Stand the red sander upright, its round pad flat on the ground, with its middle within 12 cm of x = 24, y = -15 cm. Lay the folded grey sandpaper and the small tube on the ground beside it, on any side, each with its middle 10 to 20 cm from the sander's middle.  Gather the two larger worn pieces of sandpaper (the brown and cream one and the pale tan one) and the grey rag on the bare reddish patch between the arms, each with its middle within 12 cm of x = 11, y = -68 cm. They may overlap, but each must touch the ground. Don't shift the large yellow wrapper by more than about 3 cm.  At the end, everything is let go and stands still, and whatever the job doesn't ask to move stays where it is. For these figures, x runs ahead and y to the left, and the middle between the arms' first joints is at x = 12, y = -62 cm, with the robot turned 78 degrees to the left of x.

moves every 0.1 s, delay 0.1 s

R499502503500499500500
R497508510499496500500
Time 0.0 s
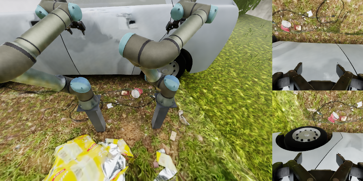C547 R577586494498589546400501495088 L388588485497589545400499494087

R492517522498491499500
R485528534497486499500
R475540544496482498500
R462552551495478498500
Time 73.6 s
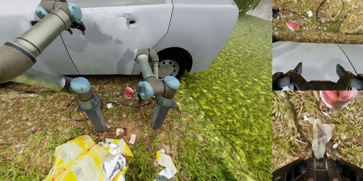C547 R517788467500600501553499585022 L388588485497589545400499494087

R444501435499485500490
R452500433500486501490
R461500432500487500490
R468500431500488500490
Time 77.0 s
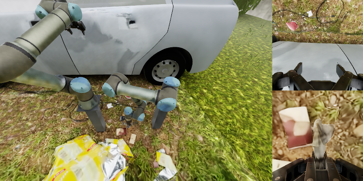C547 R486800393500600500506500600022 L388588485497589545400499494087

R500501500500500500535
R500501500500500500522
R499500501500500500509
R499500501
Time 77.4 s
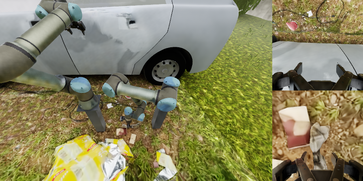C547 R486801392500600500506500600066 L388588485497589545400499494087

R500500500
R500496500
R500492500
R500489500
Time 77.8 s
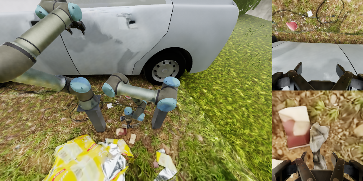C547 R487800393500600500506500600066 L388588485497589545400499494087

R499489500
R499488500500500500522
R499488500500500500522
R500488500500500500522
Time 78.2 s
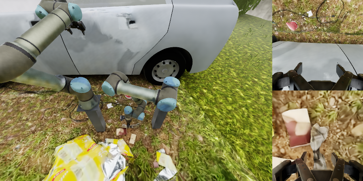C547 R486796393500600500506500600073 L388588485497589545400499494087

R500488500500500500509
R500487500
R500487500
R500492500
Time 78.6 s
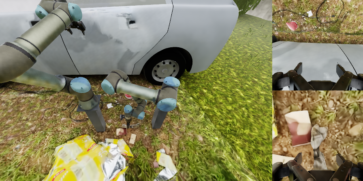C547 R486792393500600500506500600088 L388588485497589545400499494087

R500496500
hold
hold
R494503504500502500500
R479511515500508501500
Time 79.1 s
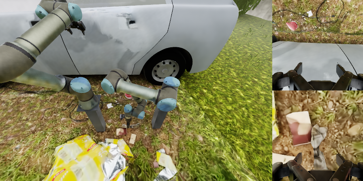C547 R486791393500600500506500600088 L388588485497589545400499494087

R456521532501518501500
R433527551502527502500
R416526569503534503500
R406521585503538503500
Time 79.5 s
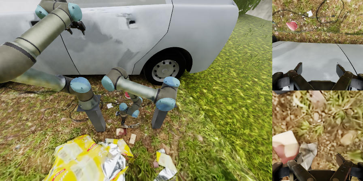C547 R470798405499600502530499595088 L388588485497589545400499494087

R403511597502540504500
R406500602502539504500
R417489602502537504500
R431482592502532503500
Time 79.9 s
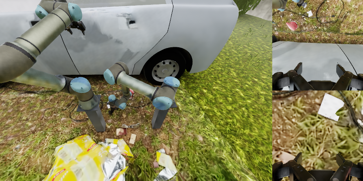C547 R436802440496600506571499570088 L388588485497589545400499494087

R448481576502526503500
R468485549501516502500
R486493523500507501500
R497497506
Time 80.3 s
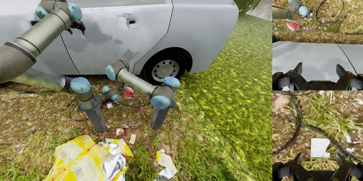C547 R419796464495599509588500547088 L388588485497589545400499494087

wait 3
R500506501
R501511502
R502516502
R503516501
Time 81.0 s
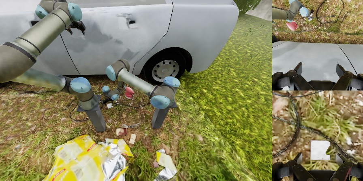C547 R419798466495599509589500546088 L388588485497589545400499494087

R502512501
R501511501
R501511501
R502512500
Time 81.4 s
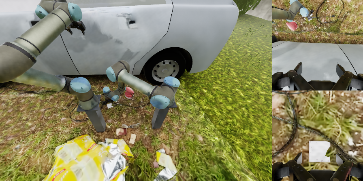C547 R419802466495599509589500546088 L388588485497589545400499494087

R502508500
R502507500
R501508501
R501509500
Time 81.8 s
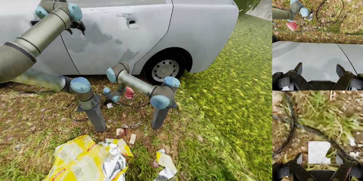C547 R419804466495599509589500546088 L388588485497589545400499494087

R501508500
R501507500
R501507500
R501506501
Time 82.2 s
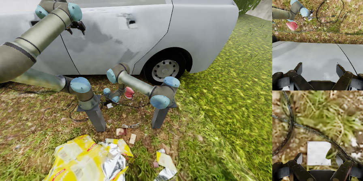C547 R420807467495599509589500546088 L388588485497589545400499494087

R501506500
R501506500
R501506499
R501505499
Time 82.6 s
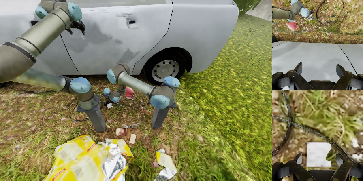C547 R420808467495599509589500546088 L388588485497589545400499494087

R501505500
R501504500
R501505500
R501504499
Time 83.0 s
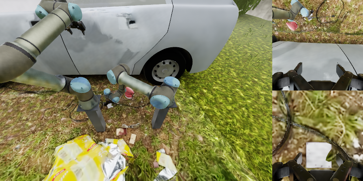C547 R420810467495599509589500546088 L388588485497589545400499494087

R501505500
R501504499
R501505500
R501504499
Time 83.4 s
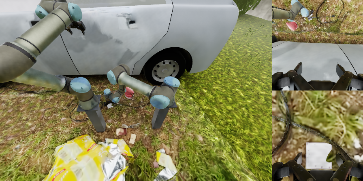C547 R420811467495599509589500546088 L388588485497589545400499494087

R501505499
R501504499
R501504499
R501503499
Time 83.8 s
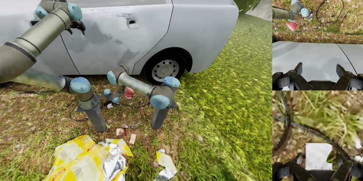C547 R420812467495599509589500546088 L388588485497589545400499494087

R501502499
hold
R501502499
hold
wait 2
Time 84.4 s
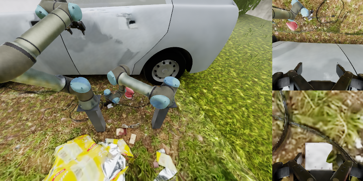C547 R420812467495599509589500546088 L388588485497589545400499494087

R500500500500500500491
R500499500500500500491
R500500500500500500485
R500500500500500500493
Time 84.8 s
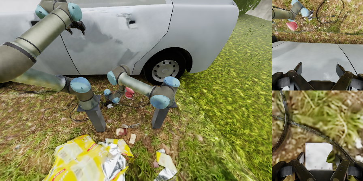C547 R420812467495599509589500546079 L388588485497589545400499494087

R500499500501500500490
R500499500500500500495
R500499500500500500485
R501497499500500500488
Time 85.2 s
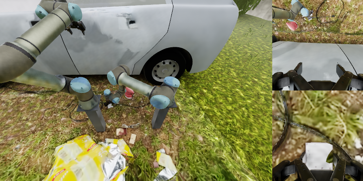C547 R420812467495599510589500546070 L388588485497589545400499494087

R499495501500500500489
R499495501500500500489
R499490501
R499487500
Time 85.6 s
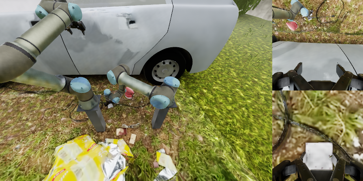C547 R421811467496599509589500546069 L388588485497589545400499494087

R500483500
R500483499
R500483499
R499483499
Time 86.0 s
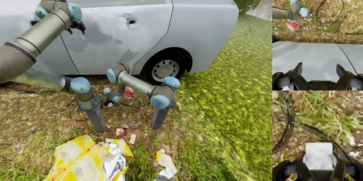C547 R421806466496600509589500546069 L388588485497589545400499494087

R499484499
R499484499
R499489500
R499494500
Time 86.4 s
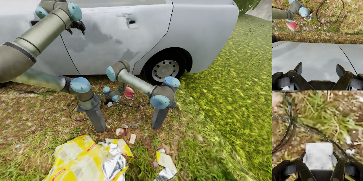C547 R421801466496600509589500546069 L388588485497589545400499494087

R499498501
hold
hold
R499498501
hold
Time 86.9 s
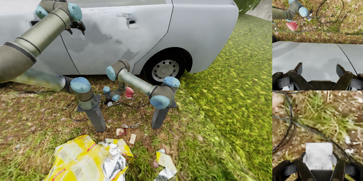C547 R421800466496599509589500546069 L388588485497589545400499494087

hold
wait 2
R506501512500506500490
R523502542500520500490
R546503578500537500490
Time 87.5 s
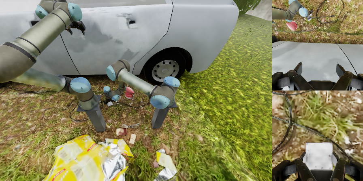C547 R422799468496599509591500542069 L388588485497589545400499494087

R566505597500547500490
R569505589500546500490
R554505561500533500490
R528504528500516499490
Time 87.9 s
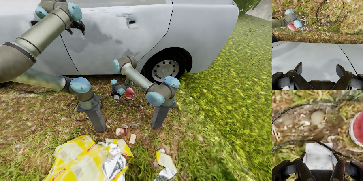C547 R443800499501599511600500491069 L388588485497589545400499494087

R509503506499504499490
R502502498
R501502498
hold
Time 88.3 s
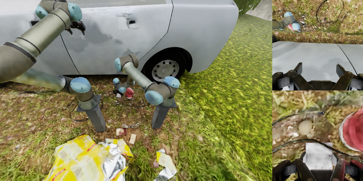C547 R448801503502599510598500482069 L388588485497589545400499494087

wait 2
R501506500
R501511501
R501514502
R500514502
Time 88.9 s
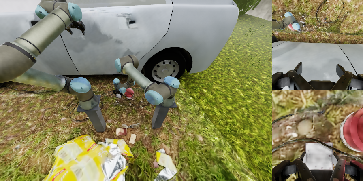C547 R448803504502599510598500482069 L388588485497589545400499494087

R500514501
R500514501
R501512501
R501509501
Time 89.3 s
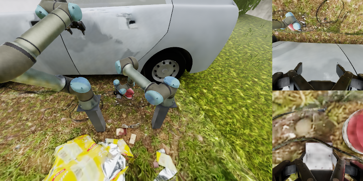C547 R448807504502599510598500482069 L388588485497589545400499494087

R501506500500500500519
R500504499500500500519
R500502499500500500519
R500500500500500500510
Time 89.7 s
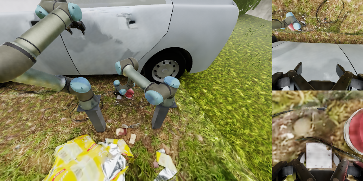C547 R448810505502599510598500482083 L388588485497589545400499494087

R500495499
R500490499
R499485499
R498484499
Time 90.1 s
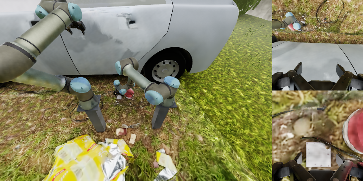C547 R448808504502599510598499482087 L388588485497589545400499494087

R499484499
R499484499
R499484499
R498484499
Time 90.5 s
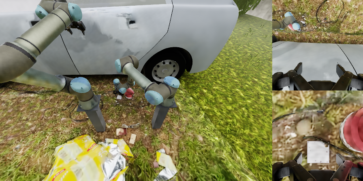C547 R448804504502599510598499482087 L388588485497589545400499494087

R498490500
R499495500
hold
hold
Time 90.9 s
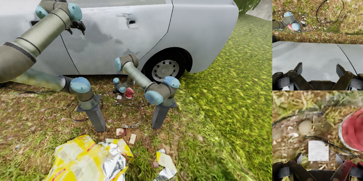C547 R448800503502599510598500482087 L388588485497589545400499494087

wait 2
R505491503500503501500
R522469507500512501500
R544442510499524502500
R562422508498534502500
R569418501498536503500
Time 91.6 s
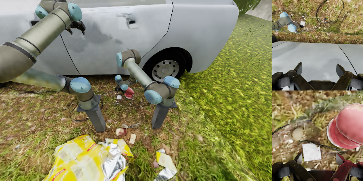C547 R458787505503600509593501464087 L388588485497589545400499494087

R562428494498532503500
R544451492499522502500
R520477496499511501500
R505494499
